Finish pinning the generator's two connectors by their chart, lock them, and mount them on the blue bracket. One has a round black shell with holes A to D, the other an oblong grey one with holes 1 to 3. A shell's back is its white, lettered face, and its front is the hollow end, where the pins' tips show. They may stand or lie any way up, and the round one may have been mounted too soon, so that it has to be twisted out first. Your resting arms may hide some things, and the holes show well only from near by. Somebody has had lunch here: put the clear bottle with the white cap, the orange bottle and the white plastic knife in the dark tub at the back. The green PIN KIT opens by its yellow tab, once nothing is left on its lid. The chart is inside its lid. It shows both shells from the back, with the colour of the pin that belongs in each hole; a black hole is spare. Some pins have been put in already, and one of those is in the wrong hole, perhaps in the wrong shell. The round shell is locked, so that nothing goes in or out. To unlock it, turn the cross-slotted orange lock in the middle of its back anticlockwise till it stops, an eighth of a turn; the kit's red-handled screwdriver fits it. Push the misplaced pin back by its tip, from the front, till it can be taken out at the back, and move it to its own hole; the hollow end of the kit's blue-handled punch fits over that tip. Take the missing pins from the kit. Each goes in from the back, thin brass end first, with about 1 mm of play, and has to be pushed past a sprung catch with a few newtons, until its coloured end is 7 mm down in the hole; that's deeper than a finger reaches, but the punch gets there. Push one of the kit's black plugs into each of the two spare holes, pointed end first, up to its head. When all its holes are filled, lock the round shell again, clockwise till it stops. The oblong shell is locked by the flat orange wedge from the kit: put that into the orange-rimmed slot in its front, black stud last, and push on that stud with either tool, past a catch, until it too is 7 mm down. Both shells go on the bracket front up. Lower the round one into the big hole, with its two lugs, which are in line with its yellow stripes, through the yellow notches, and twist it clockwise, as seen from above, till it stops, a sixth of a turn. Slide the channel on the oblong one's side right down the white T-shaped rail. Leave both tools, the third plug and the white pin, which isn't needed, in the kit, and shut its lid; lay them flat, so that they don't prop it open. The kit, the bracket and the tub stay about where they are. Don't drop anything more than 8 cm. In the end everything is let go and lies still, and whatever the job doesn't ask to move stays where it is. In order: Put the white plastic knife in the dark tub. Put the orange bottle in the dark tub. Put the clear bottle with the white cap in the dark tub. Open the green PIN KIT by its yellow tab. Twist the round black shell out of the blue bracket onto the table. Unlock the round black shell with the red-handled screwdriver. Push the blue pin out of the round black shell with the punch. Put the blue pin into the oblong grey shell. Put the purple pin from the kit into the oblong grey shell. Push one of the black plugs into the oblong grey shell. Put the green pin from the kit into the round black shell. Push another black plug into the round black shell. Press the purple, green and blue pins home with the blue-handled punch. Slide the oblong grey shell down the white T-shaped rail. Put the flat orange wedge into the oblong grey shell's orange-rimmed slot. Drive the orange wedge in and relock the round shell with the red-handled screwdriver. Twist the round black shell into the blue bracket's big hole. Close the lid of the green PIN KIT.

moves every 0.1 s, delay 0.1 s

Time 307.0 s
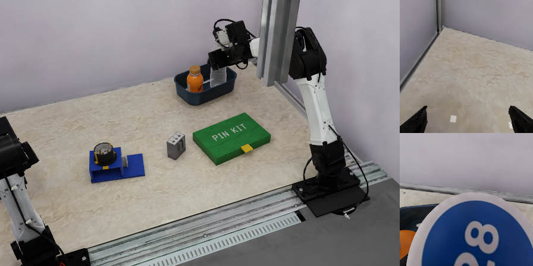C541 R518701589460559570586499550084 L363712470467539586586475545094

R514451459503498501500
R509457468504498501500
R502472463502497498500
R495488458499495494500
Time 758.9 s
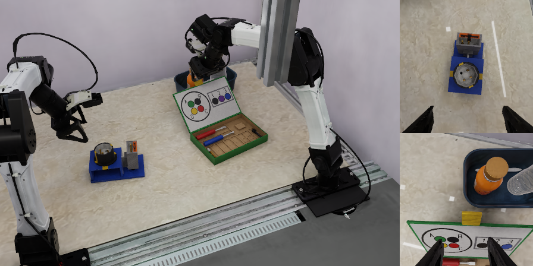C541 R501691544469586541581501558053 L421689470549586513527500404079

R503496509503504500500
R503496508503504500500
R504497508502504500500
R504497507502504499500
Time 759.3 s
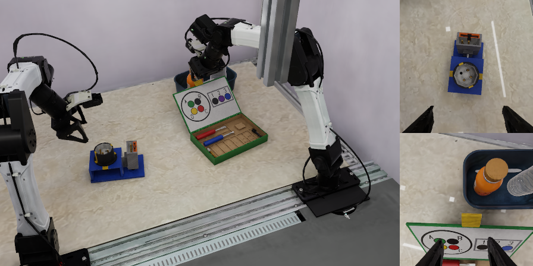C541 R501691545469585542581501558053 L421690470549586513527499404079

R504497507502504499500
R502497505502503500500
R501497503
R501497502
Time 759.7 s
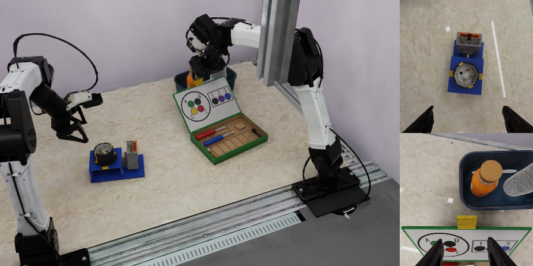C541 R502691546471585544583500556053 L421690470549586513527499404079

R500497501
R499498500
R499498500
R499498499
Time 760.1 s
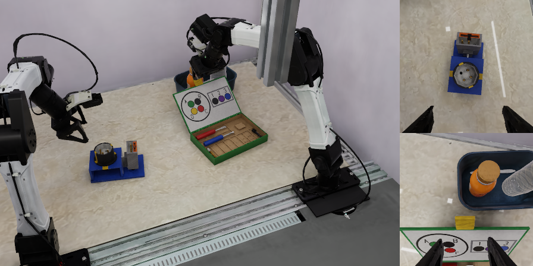C541 R502691547471585544583500555053 L421690470549586513527499404079

R499498499
R499498499
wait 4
R497500502
R495501504501500501500
R493508507
R493518510
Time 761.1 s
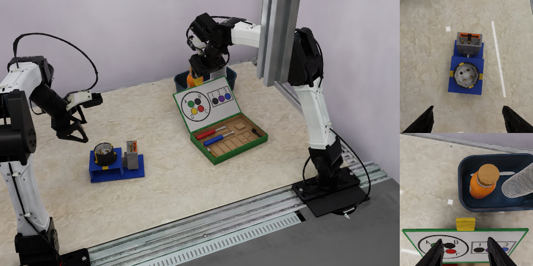C541 R501690547470584545583500555053 L421690470549586513527499404079

R493525510
R494529511
R496528509498500498500
R498527508498500497500
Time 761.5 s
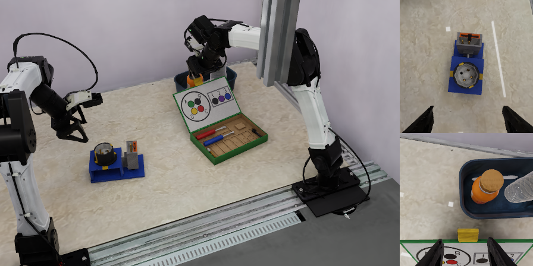C541 R499693550469583547584501555053 L421689470549586513527499404079

R500524505498499497500
R501521503498499497500
R502517502498499498500
R502515501498499498500
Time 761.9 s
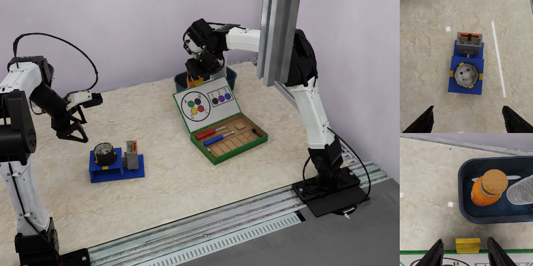C541 R498696551469583547584501554053 L421689470549586513527499404079

R503516500498499497500
R503517499497499497500
R503517498497499497474
R503516498497499497474
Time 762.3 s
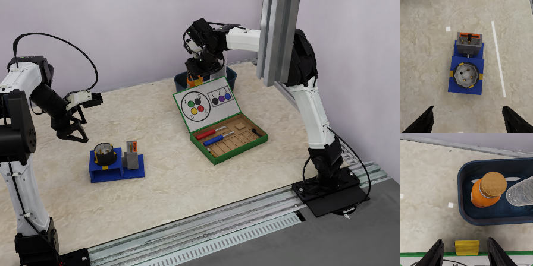C541 R498696552469583547584501554049 L421689470549586513527499404079

R503513498497499497483
R501509497498499498500
R501509497498499498500
R502509497498499498500
R501509498
R502508498
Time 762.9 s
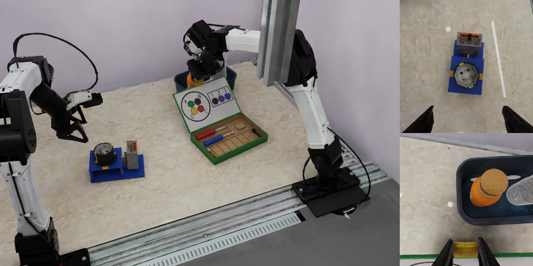C541 R498697552470583547584500554030 L421689470549586513527499404079

R502506496
R503503493
R506497489500500499500
R509492485501500500500
R515483476502500500500
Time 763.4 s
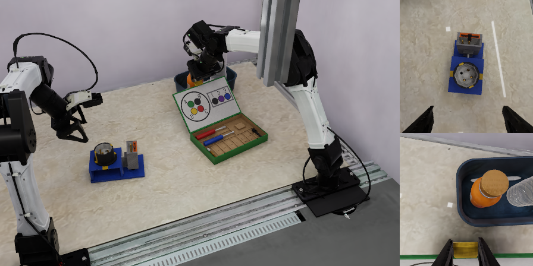C541 R498698553469582548584500555030 L421689470549586513527499404079

R521475468502501500500
R526470460502501500500
R531467452501502500500
R533468447502502500500
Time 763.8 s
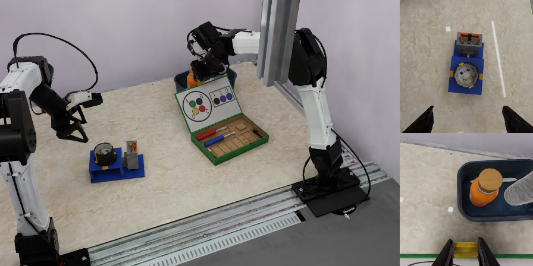C541 R501694549466578552584500555030 L421689470549586513527499404079

R533470446502502501500
R533477446502502501500
R533483447501502501500
R533490448501502501500
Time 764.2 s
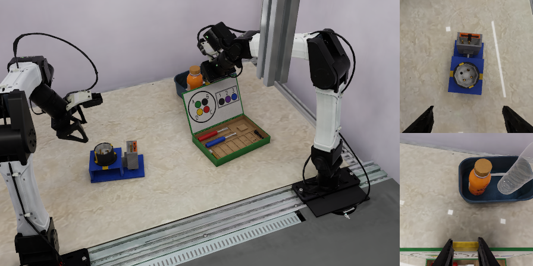C541 R509687537463574556584500555030 L421689470549586513527499404079

R533495448501502501500
R532502449501503501500
R532507450501503501500
R531513452500503501500
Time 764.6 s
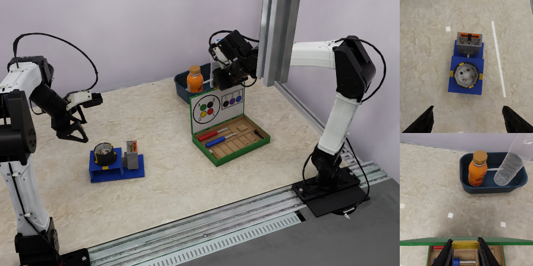C541 R516685524461569560584500555030 L421689470549586513527499404079

R530518453500503500500
R529525455499502500500
R528530457498501499500
R524533462497500498500
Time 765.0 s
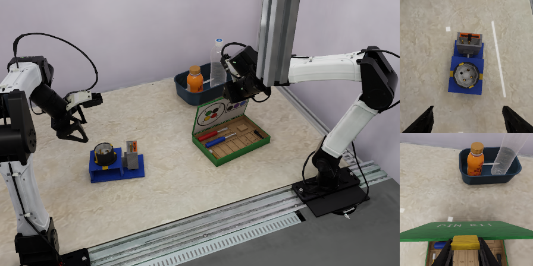C541 R524688513459564565584500554030 L421689470549586513527499404079

R521534466496500496500
R517531474495500495500
R514529478494499495500
R510523483494499495500
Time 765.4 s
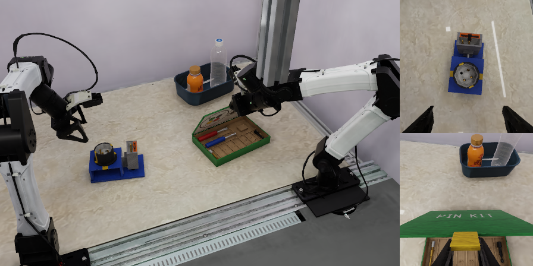C541 R528692506457561567584500554030 L421689470549586513527499404079

R509520486494499495500
R511521487493500493520
R515524487492501491520
R516510485493501493515
